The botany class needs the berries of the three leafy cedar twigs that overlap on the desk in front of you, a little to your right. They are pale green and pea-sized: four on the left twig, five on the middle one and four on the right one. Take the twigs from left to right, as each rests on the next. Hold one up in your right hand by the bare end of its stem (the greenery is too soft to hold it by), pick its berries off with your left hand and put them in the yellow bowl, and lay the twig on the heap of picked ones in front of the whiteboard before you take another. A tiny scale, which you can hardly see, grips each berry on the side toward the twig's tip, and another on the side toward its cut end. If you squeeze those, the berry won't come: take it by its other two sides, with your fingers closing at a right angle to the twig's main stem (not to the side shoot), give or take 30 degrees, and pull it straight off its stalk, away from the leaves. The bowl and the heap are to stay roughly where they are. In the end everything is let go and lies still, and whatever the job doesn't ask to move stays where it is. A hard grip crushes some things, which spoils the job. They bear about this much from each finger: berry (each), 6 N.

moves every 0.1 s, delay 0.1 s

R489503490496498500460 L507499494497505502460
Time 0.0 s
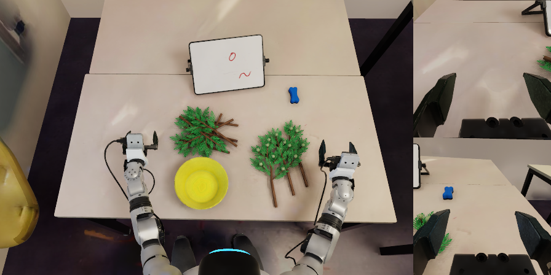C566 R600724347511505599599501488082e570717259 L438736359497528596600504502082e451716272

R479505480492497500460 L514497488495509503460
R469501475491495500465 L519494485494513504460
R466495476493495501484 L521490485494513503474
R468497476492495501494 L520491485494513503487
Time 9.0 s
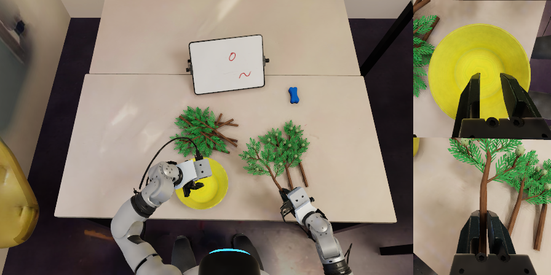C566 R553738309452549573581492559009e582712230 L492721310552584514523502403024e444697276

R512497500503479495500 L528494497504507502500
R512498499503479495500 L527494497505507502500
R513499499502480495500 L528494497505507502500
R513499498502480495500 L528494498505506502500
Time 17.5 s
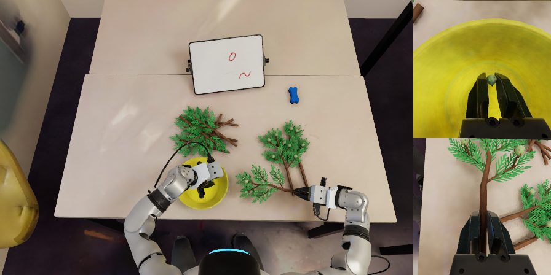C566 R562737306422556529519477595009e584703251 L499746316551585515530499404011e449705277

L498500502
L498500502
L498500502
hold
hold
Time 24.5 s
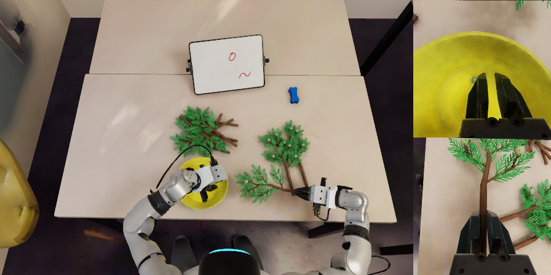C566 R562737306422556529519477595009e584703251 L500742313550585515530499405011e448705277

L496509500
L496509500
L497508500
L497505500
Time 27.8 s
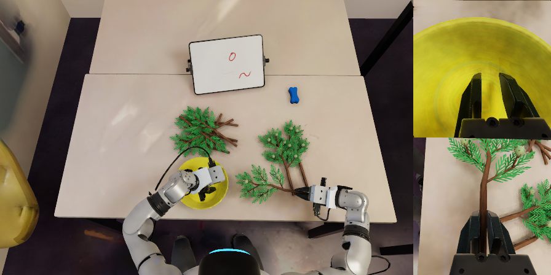C566 R562737306422556529519477595009e584703251 L499746313550585516530500405022e448706276

hold
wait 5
L500500500500500500488
L500500500500500500488
L500500500500500500493
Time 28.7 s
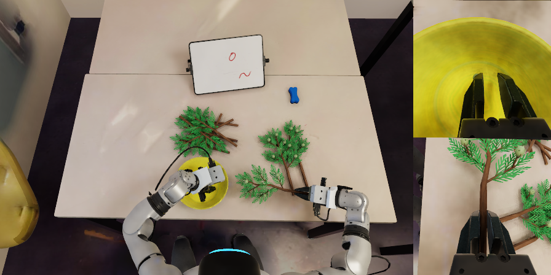C566 R562737306422556529519477595009e584703251 L499746313550585516530500405012e448706276

hold
hold
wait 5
L500500500500500500512
L500500500500500500512
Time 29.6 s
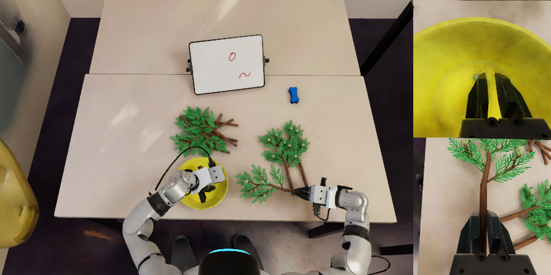C566 R562737306422556529519477595009e584703251 L499746313550585516530499405016e448706276

L500500500500500500507
hold
hold
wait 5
L500500500500500500487
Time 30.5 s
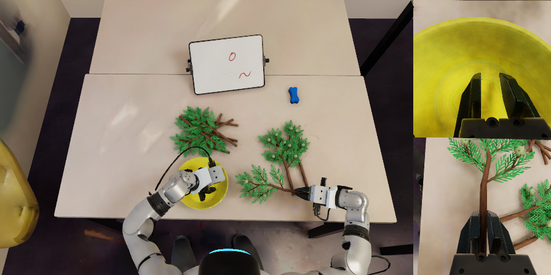C566 R562737306422556529519477595009e584703251 L499746313550585515530499405022e448706276

L500500500500500500487
L500500500500500500493
hold
hold
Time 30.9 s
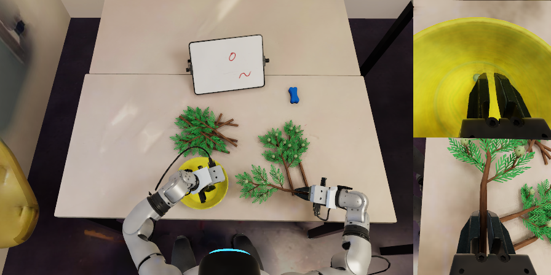C566 R562737306422556529519477595009e584703251 L499746313550585515530499405009e448705276

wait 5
L503488499502504500515
L506476499504508501515
L511461498507514501508
L514454497509516502500
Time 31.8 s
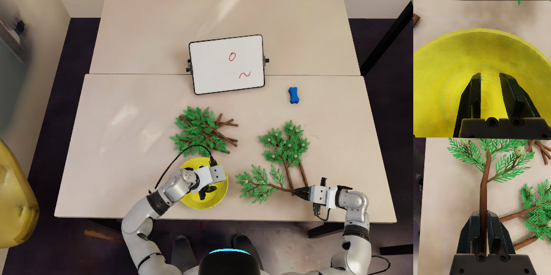C566 R562737306422556529519477595009e584703251 L501738313551585516523504403023e448701278

L520453496509517502500
L525455495508517502500
L531471496505512502500
L535486498503506502500
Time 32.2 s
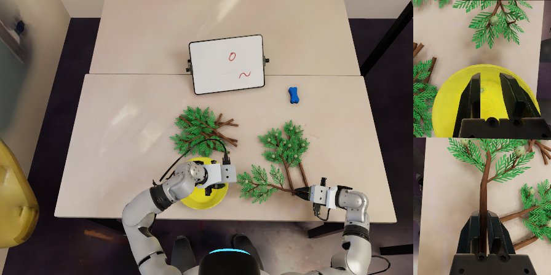C566 R562737306422556529519477595009e584703251 L510722311554583513501515401023e453693282

L533496500
L525503505
L518508507502498501500
L514509509502498501500
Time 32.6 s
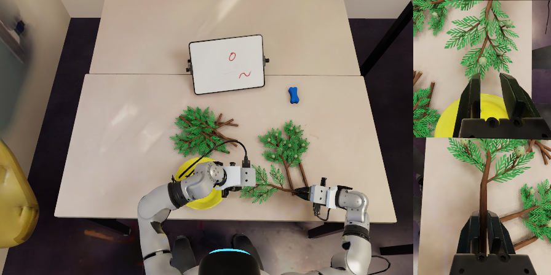C566 R562737306422556529519477595009e584703251 L521723309553584511498514401023e461692285

L511508508
L507506506
L504506506
L502507506
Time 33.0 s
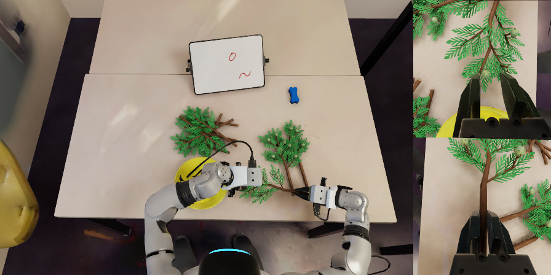C566 R562737306422556529519477595009e584703251 L524725310553584512499515401023e465694286

L501508506
L501508506
L502508505
L502507505
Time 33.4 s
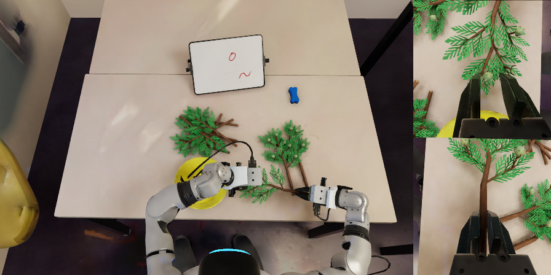C566 R562737306422556529519477595009e584703251 L525728311553584512499515401023e465695286

L501504504
L500501504
L500500503
L500500503
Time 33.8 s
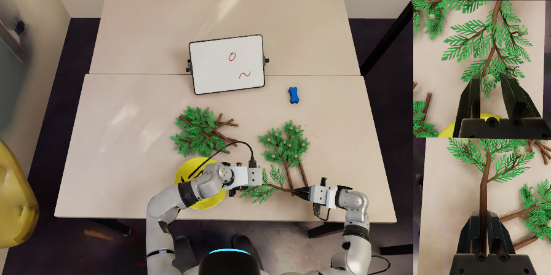C566 R562737306422556529519477595009e584703251 L525729312553584512500515401023e465696286

L500500503
L500499503
hold
hold
hold
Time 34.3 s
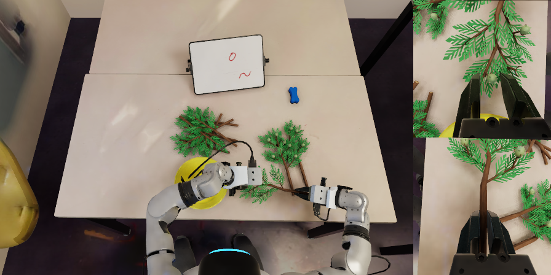C566 R562737306422556529519477595009e584703251 L525730312552584513500516401023e466696286

hold
hold
L501498500501500500486
L502498500500500500486
L501498500500500500493
